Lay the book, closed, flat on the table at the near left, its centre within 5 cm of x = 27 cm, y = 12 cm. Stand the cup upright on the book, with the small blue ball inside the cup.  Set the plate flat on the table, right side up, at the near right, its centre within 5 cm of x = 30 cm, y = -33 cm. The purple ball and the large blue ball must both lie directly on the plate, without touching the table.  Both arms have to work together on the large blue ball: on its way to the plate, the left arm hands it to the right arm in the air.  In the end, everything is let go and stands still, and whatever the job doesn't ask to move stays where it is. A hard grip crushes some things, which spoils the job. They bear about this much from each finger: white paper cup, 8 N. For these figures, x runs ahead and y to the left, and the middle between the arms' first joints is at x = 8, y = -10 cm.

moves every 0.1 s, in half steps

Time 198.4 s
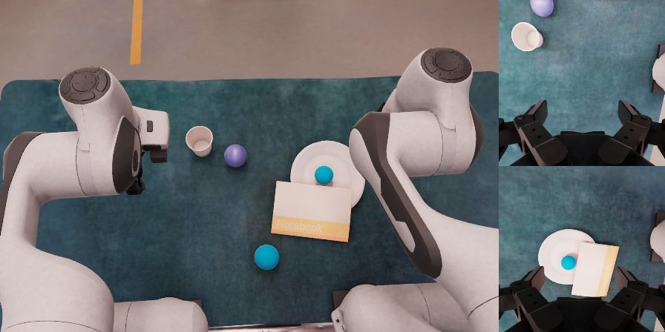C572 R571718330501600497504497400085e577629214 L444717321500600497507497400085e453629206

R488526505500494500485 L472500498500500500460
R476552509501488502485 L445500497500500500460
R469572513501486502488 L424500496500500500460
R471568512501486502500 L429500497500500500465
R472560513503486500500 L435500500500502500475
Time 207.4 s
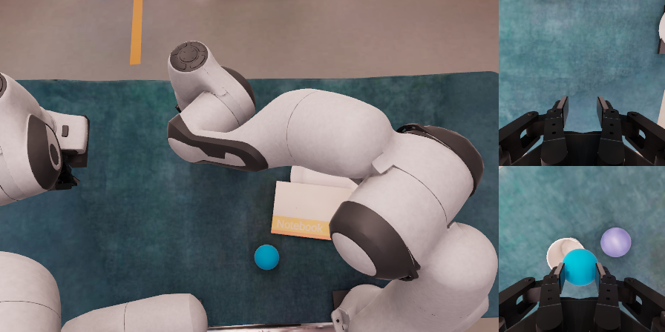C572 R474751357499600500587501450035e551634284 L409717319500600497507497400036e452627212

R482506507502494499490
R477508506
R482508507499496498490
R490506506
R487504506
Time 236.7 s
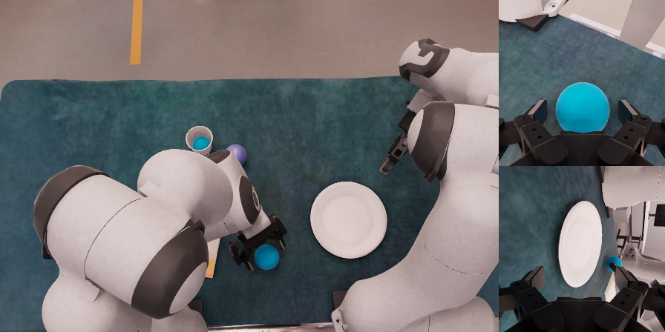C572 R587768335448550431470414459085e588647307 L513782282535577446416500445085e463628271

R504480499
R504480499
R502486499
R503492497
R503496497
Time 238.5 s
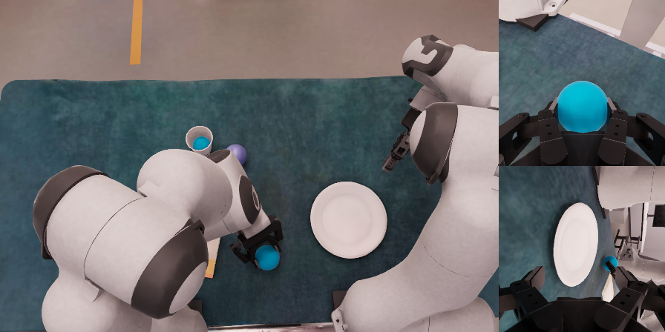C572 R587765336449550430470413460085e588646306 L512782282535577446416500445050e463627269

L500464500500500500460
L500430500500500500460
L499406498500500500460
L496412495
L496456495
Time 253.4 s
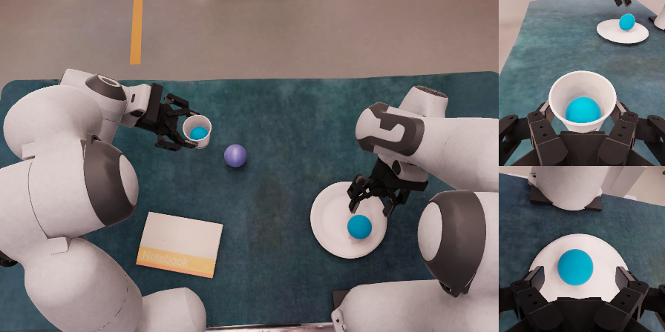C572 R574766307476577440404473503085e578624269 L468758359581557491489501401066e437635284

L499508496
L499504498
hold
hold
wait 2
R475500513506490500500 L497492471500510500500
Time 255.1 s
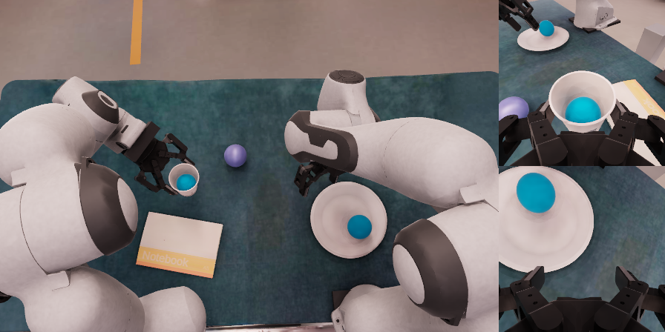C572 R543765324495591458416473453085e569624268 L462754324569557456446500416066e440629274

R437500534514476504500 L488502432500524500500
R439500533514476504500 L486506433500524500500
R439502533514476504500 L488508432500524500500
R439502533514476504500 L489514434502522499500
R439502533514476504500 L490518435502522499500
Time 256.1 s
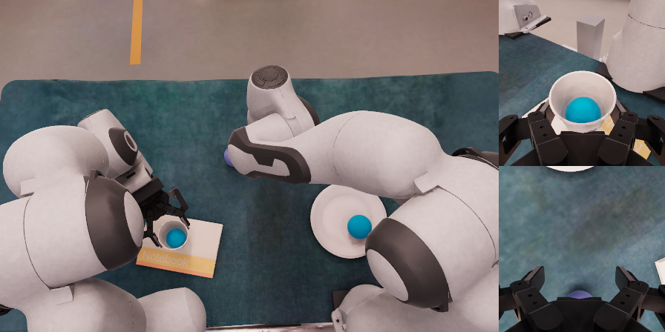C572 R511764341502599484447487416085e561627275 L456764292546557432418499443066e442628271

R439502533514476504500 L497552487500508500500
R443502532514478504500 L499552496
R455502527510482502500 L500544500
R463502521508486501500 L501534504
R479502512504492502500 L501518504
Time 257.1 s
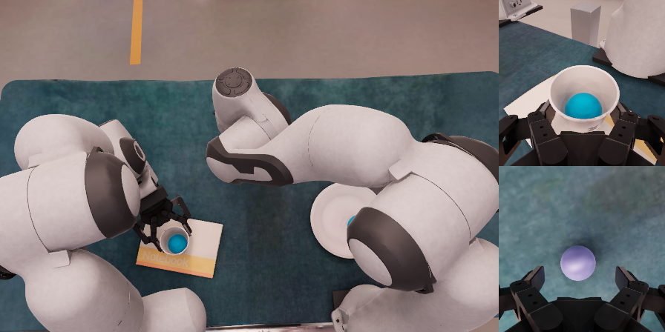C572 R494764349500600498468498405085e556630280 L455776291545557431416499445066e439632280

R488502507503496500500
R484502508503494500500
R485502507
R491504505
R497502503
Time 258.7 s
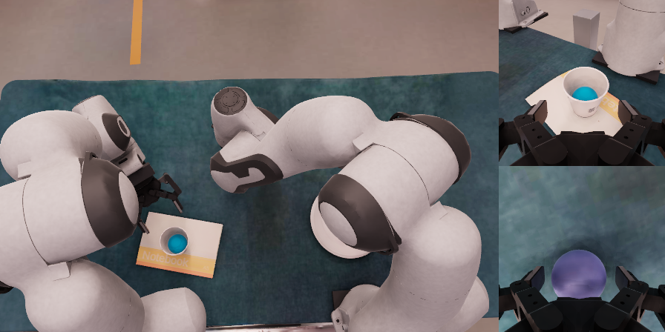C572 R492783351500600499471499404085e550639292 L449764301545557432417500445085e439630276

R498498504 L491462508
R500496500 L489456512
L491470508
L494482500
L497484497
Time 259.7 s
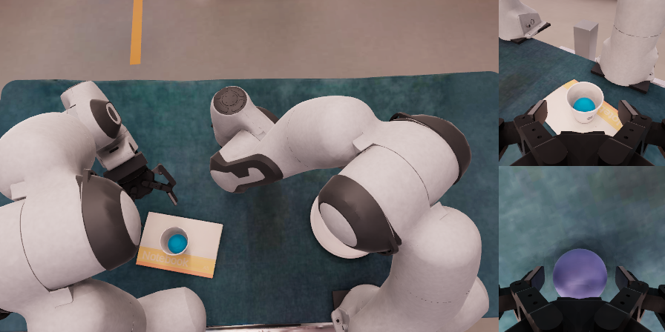C572 R492782351500600499471499404085e550639292 L448752303545557432416500445085e442627269

L496484498
L496492498
hold
hold
hold
hold
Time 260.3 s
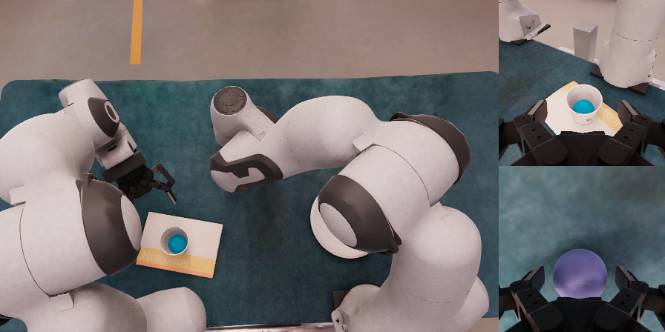C572 R492782351500600499471499404085e550639292 L448750303545557431416500445085e442626268

hold
hold
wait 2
R500500500500498500460
R500500500500498500460
R500498500500500500460
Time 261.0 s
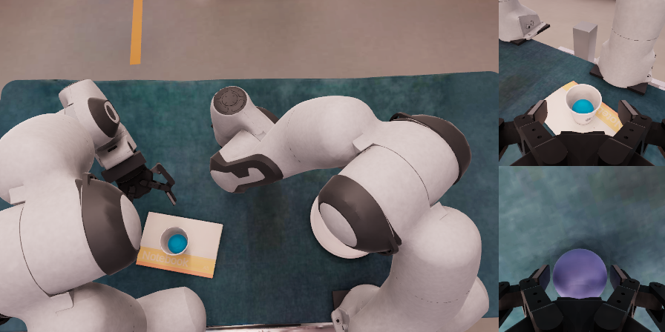C572 R492782351500600499471500404068e550639292 L448750303545557431416500445085e442626268

R500498500500500500460
R500498500500500500460
R500500500500500500460
R498466501500500500460
R498430501500500500460
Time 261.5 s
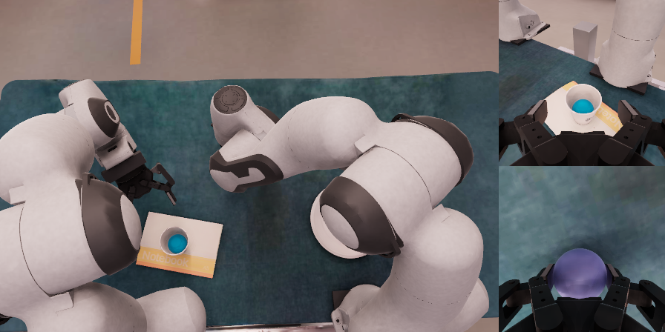C572 R492779351500600500471500404058e550638290 L448750303545557431416500445085e442626268

R500404497
R503410495
R502458496
R502492499
R500508500
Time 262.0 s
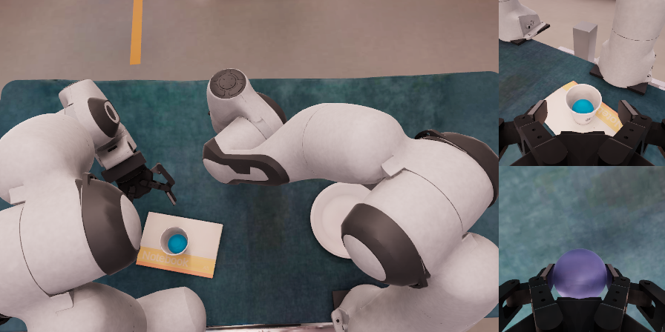C572 R492765351500600499471500404058e555631282 L448750303545557431416499445085e442626268

hold
R500496503
hold
hold
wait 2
R525502487495502494490
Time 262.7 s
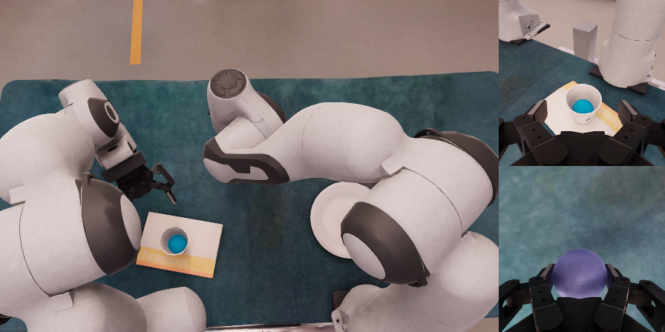C572 R492765351501600499471499404058e555631282 L448750303545557431416499445085e442626268

R551504473489504491490
R565502466487504487490
R561500467488504489490
R558502467487504487490
R560504468488504489490
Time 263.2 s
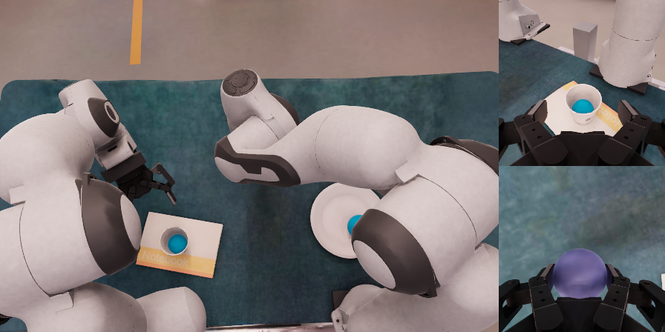C572 R508766342512598487467492406058e558629278 L448750303545557431416499445085e442626268

R561504467488504489490
R561502467488504489490
R558502467485504489490
R558502470485504489490
R560504468488504489490
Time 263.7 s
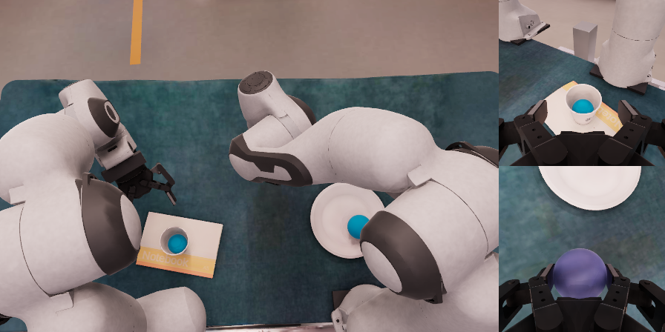C572 R522767335521595476463485408058e560628277 L448750303545557431416499445085e442626268

R560502468488504489490
R561502467488504489490
R561502470487504487490
R561504470487504487490
R560502468488504489490
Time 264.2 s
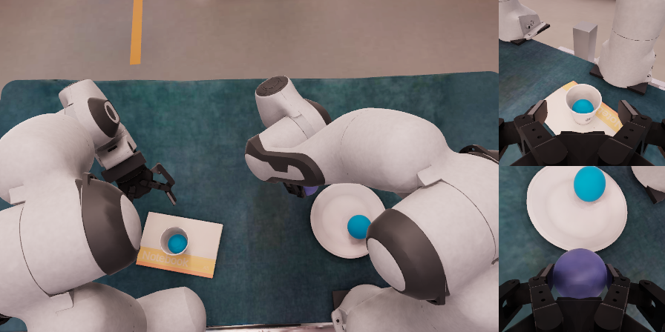C572 R538768326530588464457479412058e562627276 L448750303545557431416499445085e442626268

R560502468488504489490
R561502467488504489490
R560504468487504487490
R559504471490504488490
R549514475491504489490
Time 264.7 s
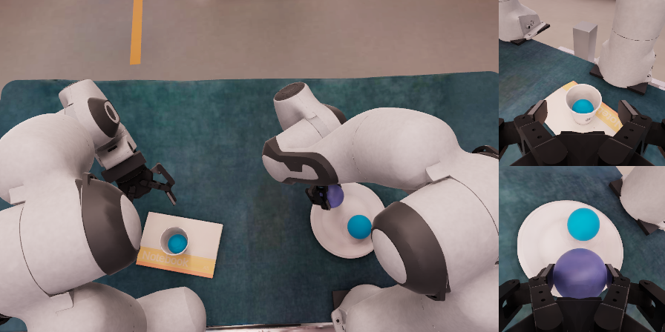C572 R555768317538579452451474417058e564627277 L448750303545557431416499445085e442626268

R540522477492502494490
R527534483495502497490
R518536490
R508532494502500499490
R505526493
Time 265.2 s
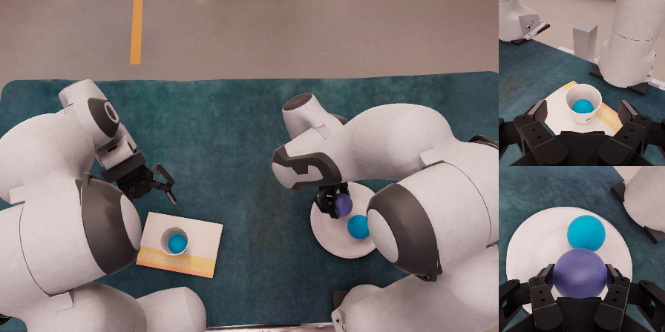C572 R561775314540577450449473418058e564629282 L448750303545557431416499445085e442626268

R502522496
R503518497
R504516499
R503516497
R503518497
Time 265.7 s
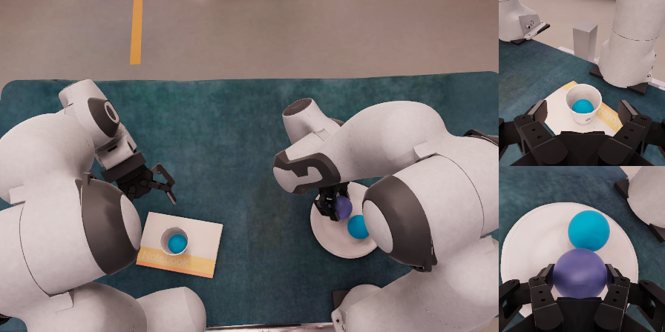C572 R561779313540577450449473418058e564630284 L448750303545557431416499445085e442626268

R502518499
R500510500
hold
hold
hold
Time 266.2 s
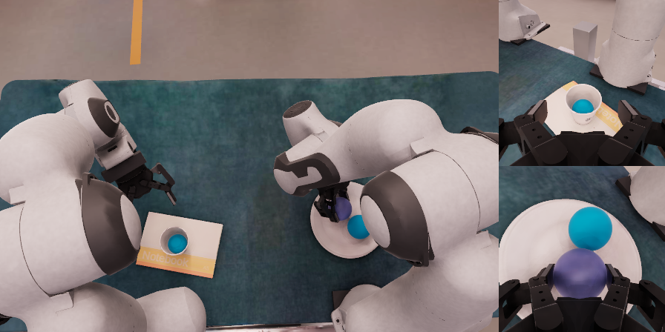C572 R561781313540577450449473418058e563631285 L448750303545557431416499445085e442626268

R500500500500500500527
R500500500500500500527
R490464513500500500527
R482428525500500500520
R476404528498500501511
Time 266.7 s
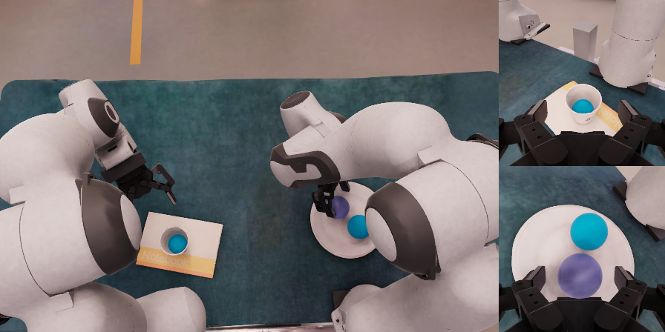C572 R559772316540577450449474418084e564629280 L448750303545557431416499445085e442626268

R480412517
R493430504
R497432500
R497456497
R497486497
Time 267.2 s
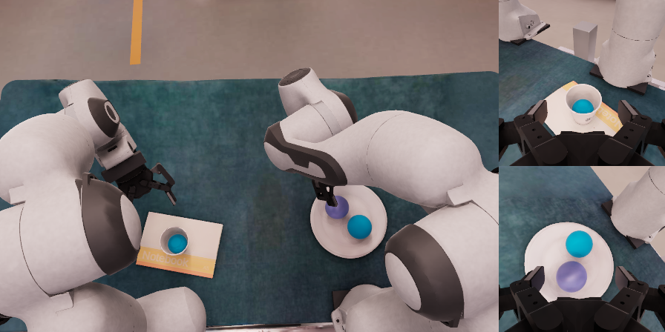C572 R557755318540577450449473418085e567624269 L448750303545557431416499445085e442626268

R500510497
R500508500
hold
hold
hold
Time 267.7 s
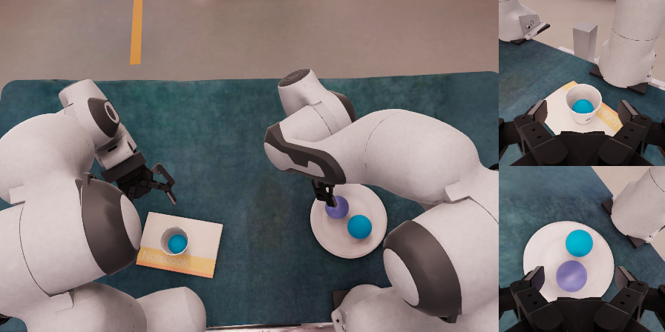C572 R557756318540577450449473418085e567625270 L448750303545557431416499445085e442626268

hold
hold
hold
hold
hold
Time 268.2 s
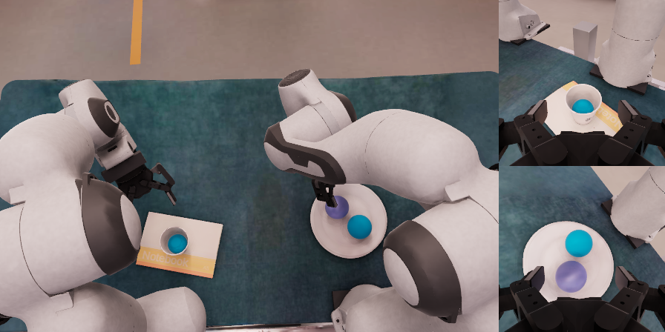C572 R557756318540577450449473418085e567625270 L448750303545557431416499445085e442626268

hold
hold
hold
hold
hold
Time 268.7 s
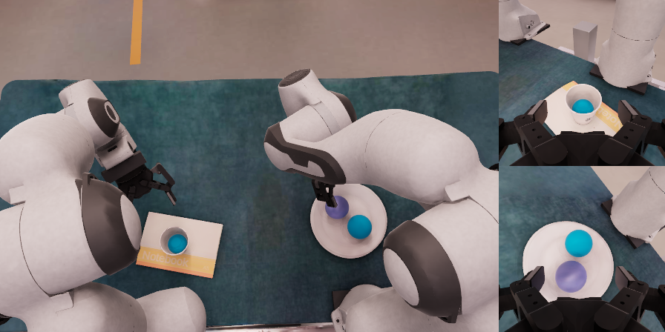C572 R557756318540577450449473418085e567625270 L448750303545557431416499445085e442626268

done
